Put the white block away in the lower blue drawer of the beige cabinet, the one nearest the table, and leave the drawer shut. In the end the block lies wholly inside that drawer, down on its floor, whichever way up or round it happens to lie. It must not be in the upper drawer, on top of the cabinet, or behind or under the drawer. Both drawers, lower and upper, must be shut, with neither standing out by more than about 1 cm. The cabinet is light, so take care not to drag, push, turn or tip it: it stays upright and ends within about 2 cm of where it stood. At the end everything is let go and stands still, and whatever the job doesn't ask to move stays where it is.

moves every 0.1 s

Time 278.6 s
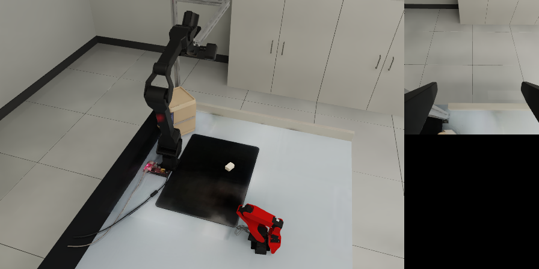C540 R497672583523566572596498471087

R496502497498498499500
R493504493496496498500
R483510485491491494500
R476514478488487491500
R467519471484480488500
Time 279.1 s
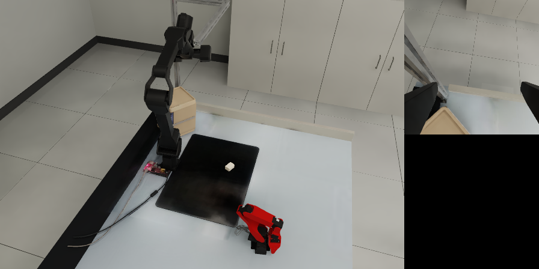C540 R489677576519574565598487487086

R463521466481476486500
R459523463480471485500
R459523463481469484500
R459523463482465483500
R460523463482462483500
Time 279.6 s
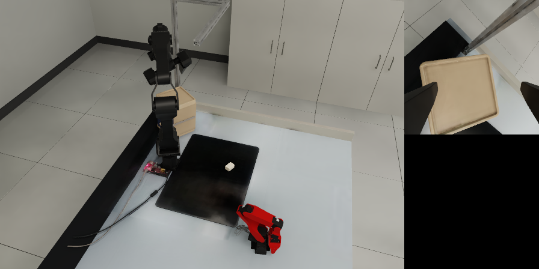C540 R468687557510588546582466546086

R461523464483458482500
R460523464484455481500
R463525467486453480500
R467527469487453480500
R473532475488456479500
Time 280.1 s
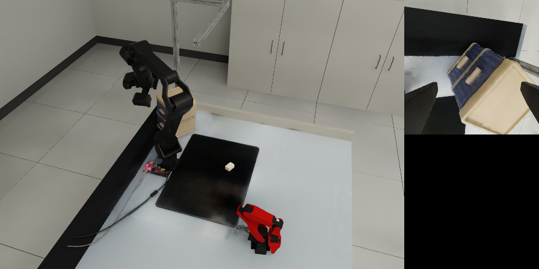C540 R451700540511595530510469595086

R478536479489459479500
R485542485489464478500
R490545489490467479500
R496543494491474481500
R500539498492480484500
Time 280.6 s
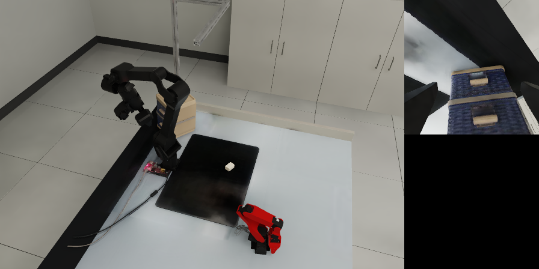C540 R445720534529593524449494586086

R501527501495489489500
R501518501497493493500
R500508501499497497500
R501503500
hold
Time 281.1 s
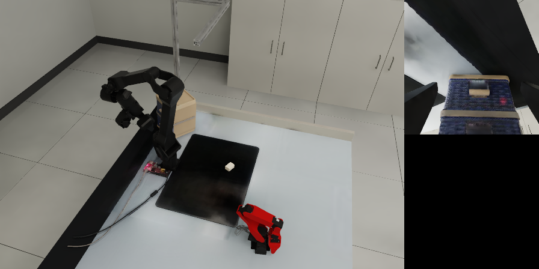C540 R446727534535591523442502582086

hold
R503504503500500500492
R506508505500500500492
R515518512500500500480
R522526518500500500486
R525524519500500500480
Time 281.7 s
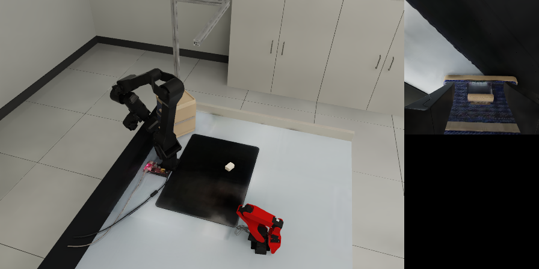C540 R453734540536591523443502582054

R524518518
R518510513500500501491
R512505509500500501506
R505501505
R501501501
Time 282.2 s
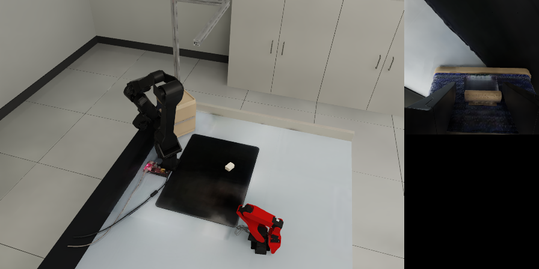C540 R459738545535591522443502582048

hold
hold
hold
hold
R500500501500500500483
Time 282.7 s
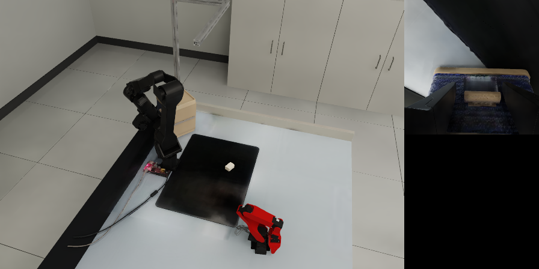C540 R459738544535591522442502582043

R500500502500500500483
R499500502500500500490
R499500500500500500494
R495499498500500500494
R493500496500500500494
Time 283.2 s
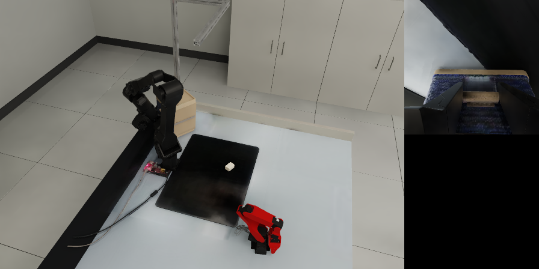C540 R458738544535591522442503582034

R487500492501500500504
R484500489
R481500488
R481500488
R480500488
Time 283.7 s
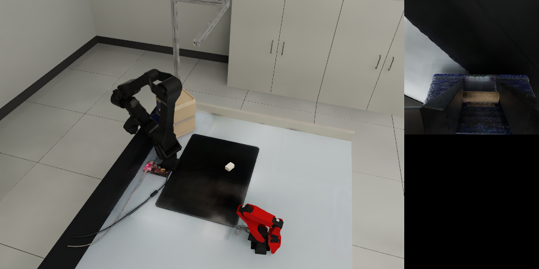C540 R450738539536591523442502581033

R480500487
R481500488
R481500488
R485500491
R489500494
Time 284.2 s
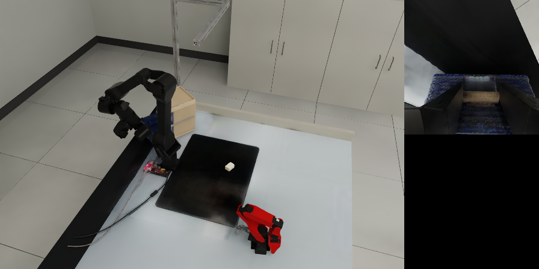C540 R442738533536590523443502582033

R494500497
R497500499
hold
hold
R494497497499500501521
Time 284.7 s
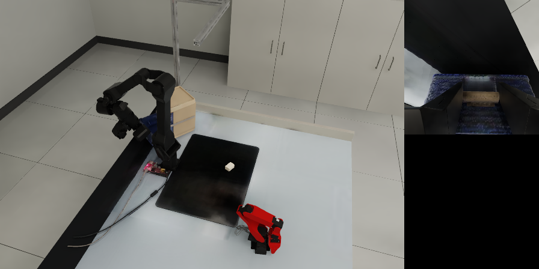C540 R441738532536590523442502582037

R489495494499500502521
R492482494500502506514
R497470495501504509500
R501452499504506514500
R504442500505507518500
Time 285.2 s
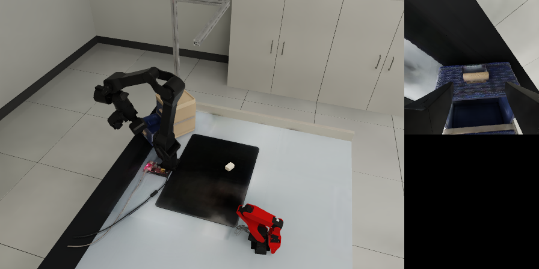C540 R438724531522595524448491585053

R512438503506512520500
R517439505506516520500
R532450512506528518500
R544460518505538518500
R555474519504546515500
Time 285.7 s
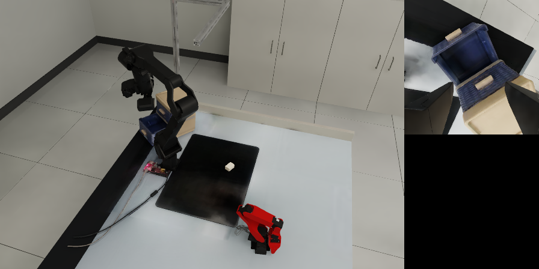C540 R453699536504596529497471596053

R559483518504549513500
R562492510503550510500
R565496503503550509500
R564501492501548508500
R563505485500547507500
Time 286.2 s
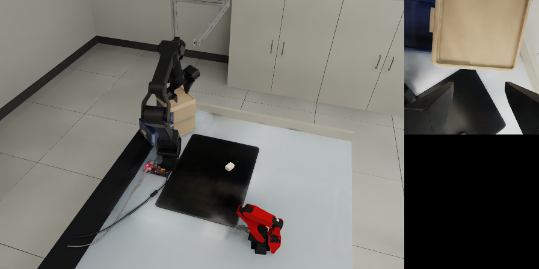C540 R484696538513596526575474561053

R560512477499546506500
R558517472498546506500
R552525465497544507500
R546530459497541508500
R538537453497539509500
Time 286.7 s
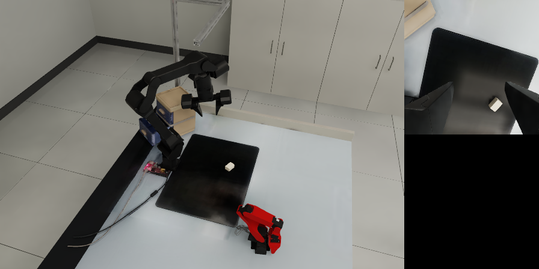C540 R510708521515598510599486492053

R534540451497537508500
R531542450497535509500
R531542450497534509500
R527539453498529509500
R524535458499523507500
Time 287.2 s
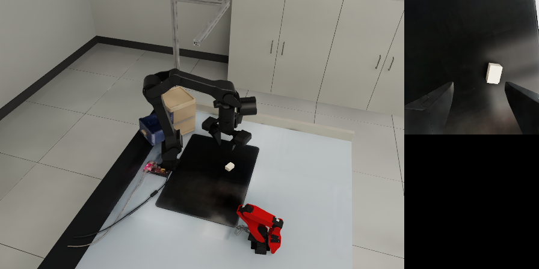C540 R525728497503600500580498440053

R517524472500515505500
R511515482500509503500
R505506493500504501500
R502502497
hold
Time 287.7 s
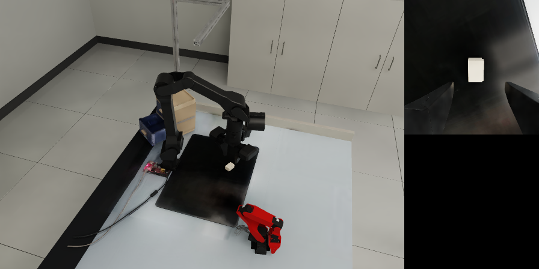C540 R528734491499600500573501431053

hold
hold
R500507501500500500496
R499513502
R499522503500501501489
R500527502500501500495
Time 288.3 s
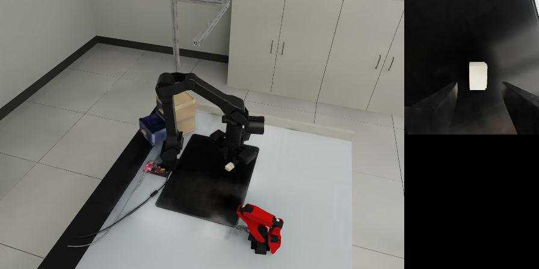C540 R528738491498600500573501431045

R500523501500500500492
R500518501
R500509501
R499503500
hold
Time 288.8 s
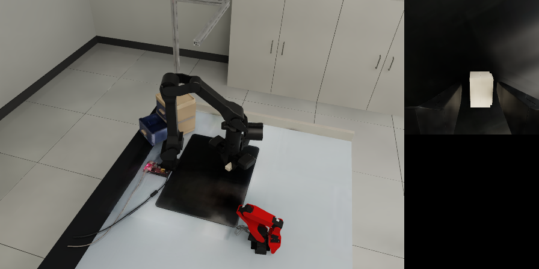C540 R528746492498600500572501431037

hold
hold
R500500500500500500474
R500500500500500500474
R500500500500500500487
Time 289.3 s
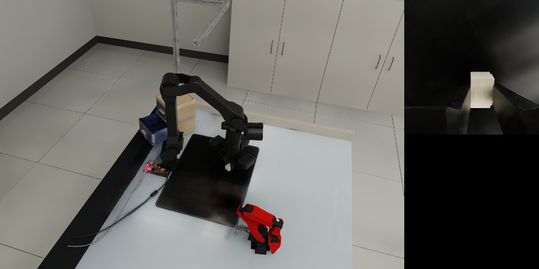C540 R528746492498600500572501431017

R500500500500500500494
R500492500500500500494
R499485501500500500494
R494471511500492497504
R487462521500485496500
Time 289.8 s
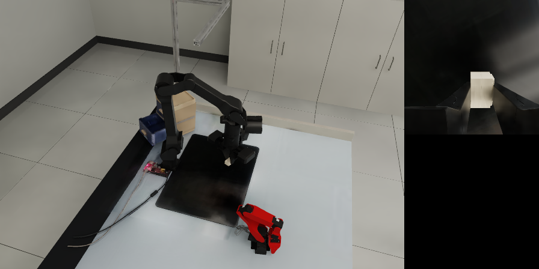C540 R527738494501600500576499436017

R478456535500473494500
R472456543500465493500
R469456548501458492500
R470456548501457491500
R468456547502455491500
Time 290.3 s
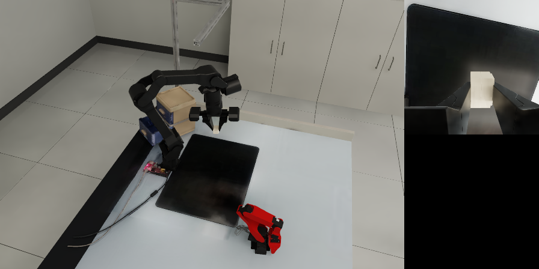C540 R513715516512599507599489496017

R468457547502454492500
R461462543503452492500
R454467539503450493500
R447476530502448494500
R442483524502447494500
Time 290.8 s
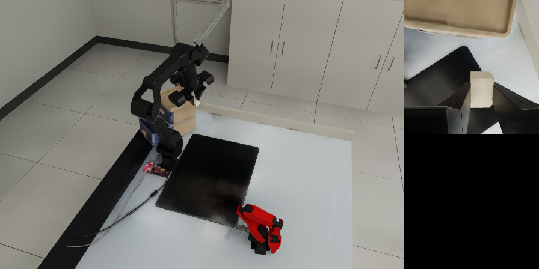C540 R491699536510597522566476572017

R438489517502445495500
R436492512501444495500
R436497501499444495500
R437500493498444495500
R443509488496447495500
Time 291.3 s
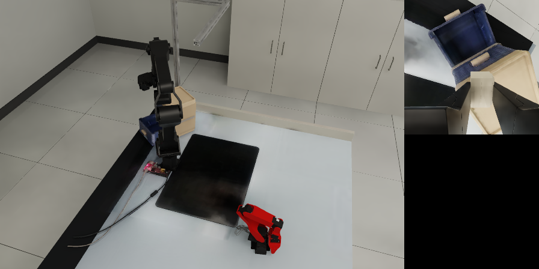C540 R460697538493597524476475594017

R448516486494451494500
R466533494491468494500
R482544502489483493500
R498550509488497493500
R504548511489503494500
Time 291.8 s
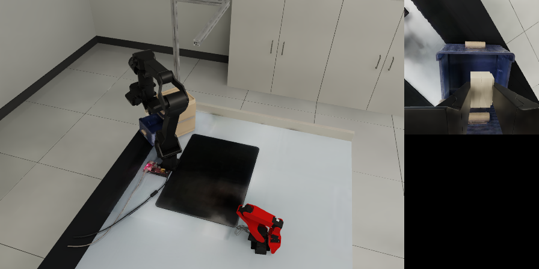C540 R448716537497600504440495580017

R507535509492504496500
R505523505495502497500
R502510503
R500504501
hold
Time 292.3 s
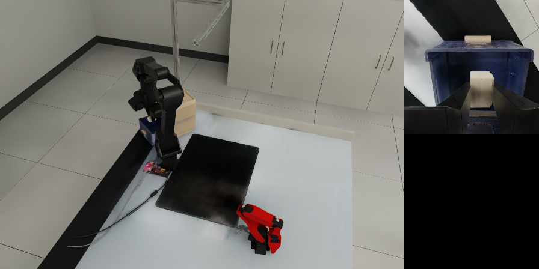C540 R450724539500600498442502582017

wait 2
R500506500
R500512500
R501526500
R501536500
R501536500
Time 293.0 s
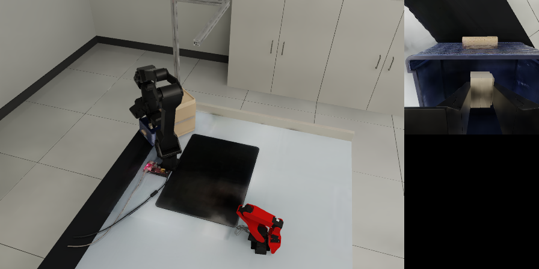C540 R450733539500600498443502582017

R500531500
R500522500
R500515500
R500507500
R500502499
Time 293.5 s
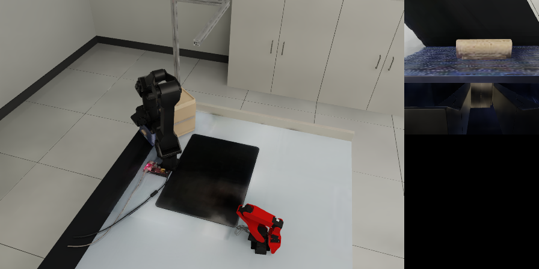C540 R450743539500600498443502582017

hold
hold
R500495500500500500529
R500491500500500500529
R500475501501500500519
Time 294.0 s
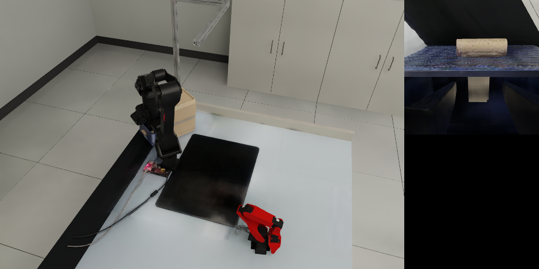C540 R450741539500600498443502582048

R500461500
R494459497502500497500
R490465493504500494500
R477481485509500487500
R468492478513500482500
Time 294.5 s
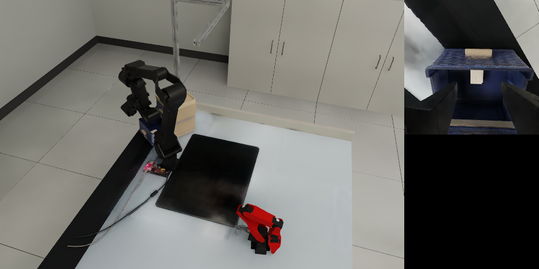C540 R444725535513599507442502581046

R472506481513500482500
R482515487512501484500
R498522499508500487500
R508524506506500491500
R519515513503500495500
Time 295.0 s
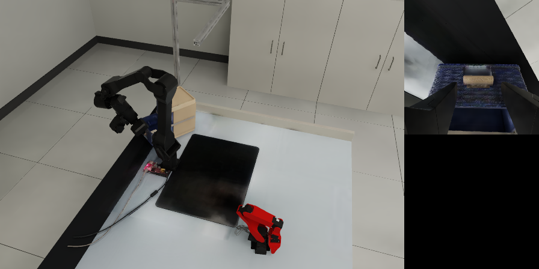C540 R440733533535591522443502582046

R522505515
R523500516
R523501515
R522501515
R523500515
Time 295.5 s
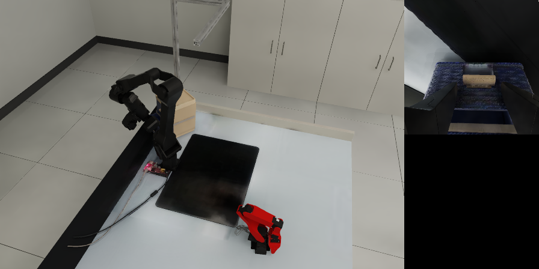C540 R452733540536591522443502582046

R521500513
R518500512
R514500509
R511500508
R506500504
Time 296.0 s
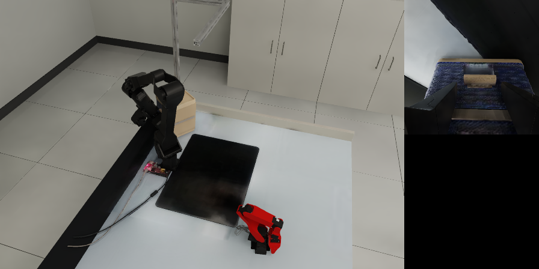C540 R459733545535591522443503582046

R502500501
hold
hold
hold
R495496497
R491492494
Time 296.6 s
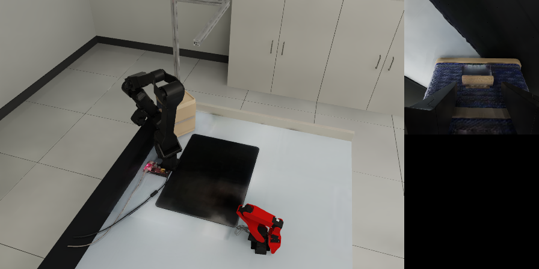C540 R458732545535591523442502582046

R481483488500500500512
R474477482500500500512
R478480484500500500508
R486486490
R493494496
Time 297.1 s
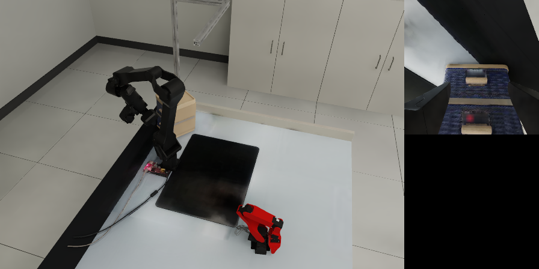C540 R449724539535591523442502582059

R497498498
hold
hold
hold
hold
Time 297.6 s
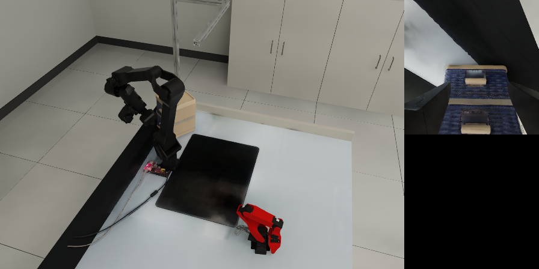C540 R448724539535591523443502582059

hold
hold
hold
hold
hold
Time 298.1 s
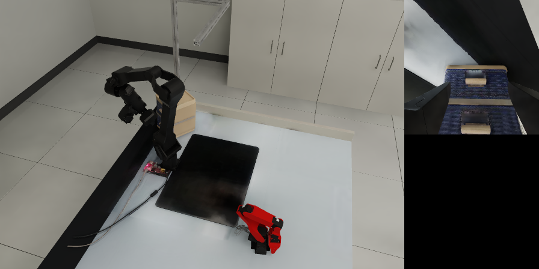C540 R448724539535591523443502582059

hold
hold
hold
hold
hold
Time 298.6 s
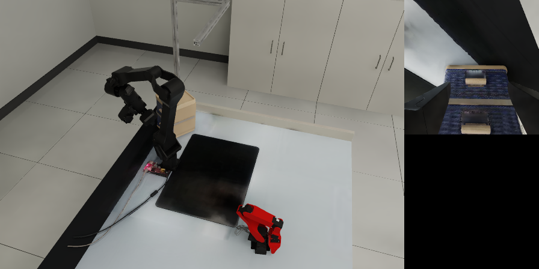C540 R448724539535591523443502582059

done
